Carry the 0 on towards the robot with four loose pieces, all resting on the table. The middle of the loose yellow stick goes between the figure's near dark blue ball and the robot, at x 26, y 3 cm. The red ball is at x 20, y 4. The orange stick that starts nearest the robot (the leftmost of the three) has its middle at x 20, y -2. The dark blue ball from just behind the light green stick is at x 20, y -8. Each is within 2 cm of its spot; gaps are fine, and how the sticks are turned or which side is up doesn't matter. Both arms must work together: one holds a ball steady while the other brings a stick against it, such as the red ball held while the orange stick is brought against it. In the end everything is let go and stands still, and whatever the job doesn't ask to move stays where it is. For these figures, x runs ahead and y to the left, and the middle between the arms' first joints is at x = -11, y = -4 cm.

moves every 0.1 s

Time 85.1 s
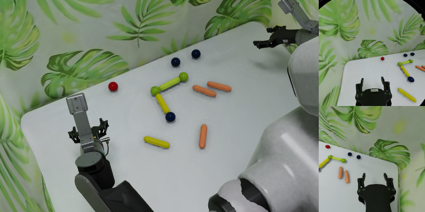C557 R587728469443560556569498573071e647718362 L448728383476558578595498530071e518717279

R494502492499493499500 L502503507
R488504485499487499500 L504506514
R483508477498479497500 L507509524499500500500
R479511469497474496500 L508511529
R479512468498472495494 L512512535499501499494
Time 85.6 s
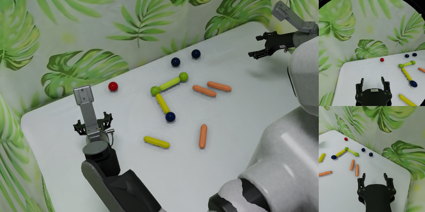C557 R578731458429563532540499592070e655714368 L450732393476560577595499531070e518718285

R477512467498471495494 L512514538498501499494
R477511468499470495493e525476535 L513514541499501499493
R476510468500470495500e522473540 L513515541499500499500
R479512468501471493495 L513515541499500500495
R477510468501470494500 L513514542499501500500
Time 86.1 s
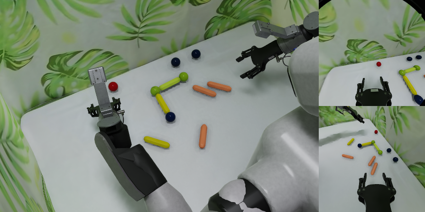C557 R566737439429570491486499599060e663704384 L456741412476562574595500531060e519719300

R475508469501470495500 L513514540499501499495
R475508470502471496500e486481541 L512513539499500499500
R474507469502470496495e487472545 L510512534499500500500
R478509471503470495495 L510510530e495495520
R476507472504470496494 L507507522499501500500e492495513
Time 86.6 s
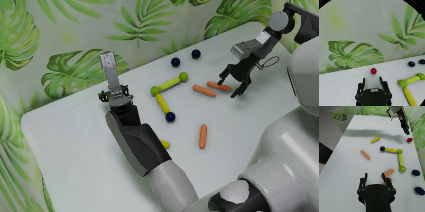C557 R553742421449575457436500577054e653694404 L461747429476564573595499531057e519718312

R476507471504470496500 L504506516
R475507471505470496495 L501502509
R475507472506470497500 L502500504
R475506472505471498500
R477506474505473498500 Le492499497
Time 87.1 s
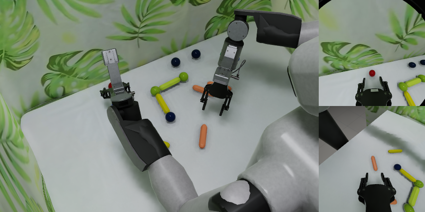C557 R541747404479580443406500534049e632680420 L462748432477564573595500531057e518717315

R482504481505480498500 Le491499496
R486503486503485499500 L498500499
R493502494502492500500
R498500500
hold
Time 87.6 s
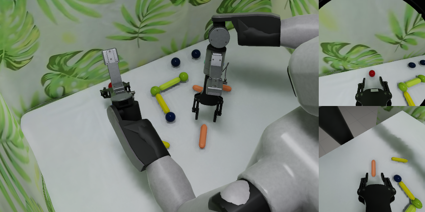C557 R537748399490582443401500517049e619675422 L461748432477564573595500530057e516717314

hold
hold
hold
hold
hold
R499511493 L498511508
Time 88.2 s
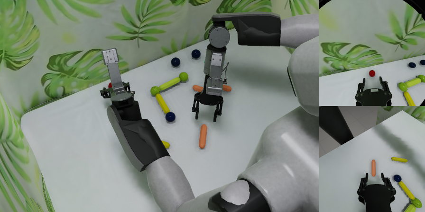C557 R537748399490582444401500517049e619675422 L461748432476564573595500530057e516717314

R498522486 L495521516
R499528480 L495526520
R498529480e489502498 L494526521
R499524484e489496500 L495521518
R501519490 L497516515e488491513
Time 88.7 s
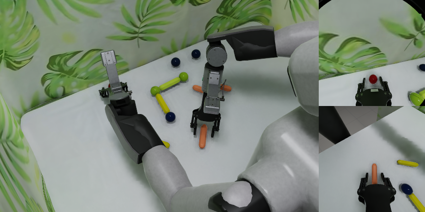C557 R536760392490582444401500517049e616677421 L458760441476564573595500531057e514714322

R499509495500500500460 L499508509500500500466e490495506
R499503497499500500460 L498503502499500501466
R499501499499500500473 L499499500500500500478
R500501498499500500489 L500499500500500500488
R500501498500500500489 L501500500500500500488
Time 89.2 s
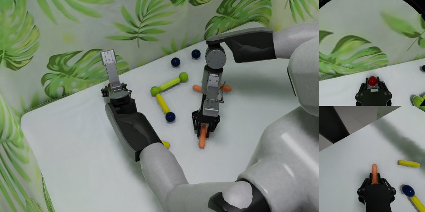C557 R535762391490582444401500517021e616677421 L457762443476564573595500531035e511712323

R500501498500500500489 L501499501500500500488
R500488497 L503485499
R500476497 L505472497
R498471499e502477509 L504467497
R498473501e500475509 L503471496
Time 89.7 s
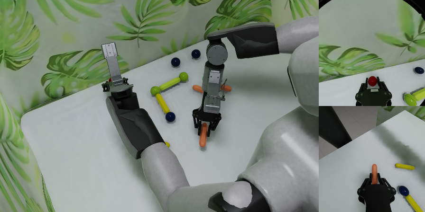C557 R535755389490581442402500517021e617673422 L459753442476565572595500531035e512713322

R500485504 L501483497
R500495503 L499494499e495500496
L499501498e495499497
L499501499
hold
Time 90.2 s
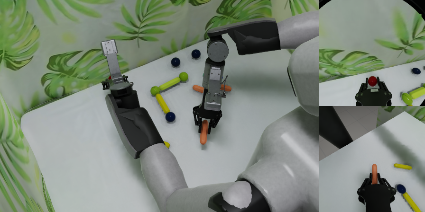C557 R535752390490582443401500517021e617670424 L460749441476564573595500531035e511713321

hold
hold
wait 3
R501500501500504500490 L510500490500506500490
R501500501500507500490 L521500479500511500490
R504500500499511500490 L532501464500517500490
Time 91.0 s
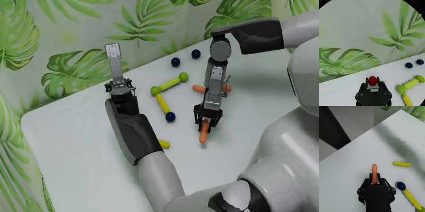C557 R536752390486582445403499525021e620669424 L466748436485564575598499520035e508714312

R504500499499515500490 L542501457500522500490
R506501499499518499490e526496502 L544502451499524501490
R507500499499519500490e528497500 L547502450499524501490
R509501501500519500490 L547501450499524501490
R508501500500519500490 L548502450499525501490
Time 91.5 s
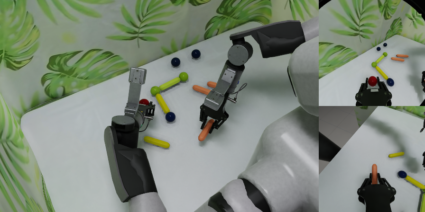C557 R538752391468582453417499556021e634669424 L490747413519564575597499476035e500711285

R507501498499519500490 L547502449500525501490
R507500497499520500490 L547502449499525501490
R506503497499518500490 L547502449499525501490
R505506496499516500490 L548501450499524501490
R501512495499512500490 L545507455499522500490
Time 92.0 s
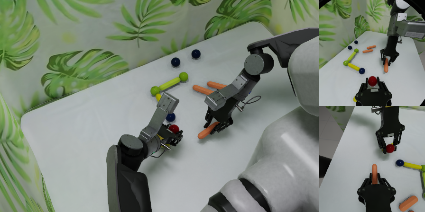C557 R539754392454582467440499580021e645672421 L515747388548564560577500437035e494702268

R497517492499507500490e502519492 L541512460499520500490
R495517492499504499490e497518494 L525524477499512500490
R495514492 L513531493499504500490e510510503
R497508496 L505529500e511511505
R499503498 L504521500
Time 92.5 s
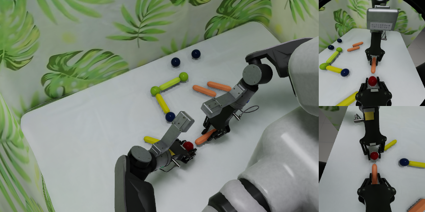C557 R538760390453582468445500583021e644677419 L524759381556565552568500426035e495702266

L500512500
L500503500
hold
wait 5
R496499498
R494498495
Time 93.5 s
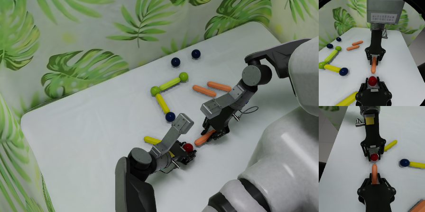C557 R537760389453582468444500583021e644677419 L524761381556565552568500426035e495702267

R493498494
R494499494
R494499495
R494499495
R496499496
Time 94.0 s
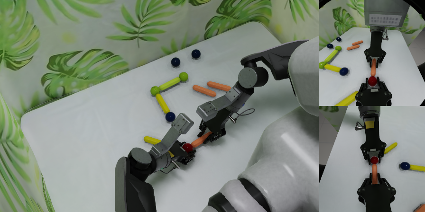C557 R534760387453582469445500583021e641679419 L524761381556565552568500426035e495702267

R499499497
R499499498
R499499498
R499499498
R499499498
R499499498
R499499498
R499499498
R499499498
R499499498
R499499498
R499499498
R499499498499499501519 L501500500500500500515
R499499498499499501519 L501500500500500500515
R501500500500500500514 L500501500500500500511
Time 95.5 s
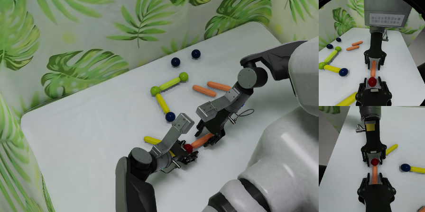C557 R534759386452582467444500583038e641679419 L524760381557564552568500426047e495702267

R502501502 L498502500
R501501502 L498502499
R501501502
R501500502
R503486503 L496489497
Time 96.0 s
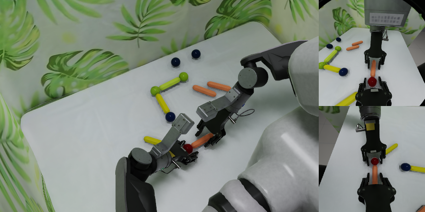C557 R534759386453582468444501583039e642678419 L524760381556564552568499427048e495702267

R505472504 L493478495
R502462521501504501500 L486467495499506502500
R501460536501508501500 L481463495498511503500
R494476554501514501500 L474474505498518507500
R488492564501517501500 L473490510497523509500
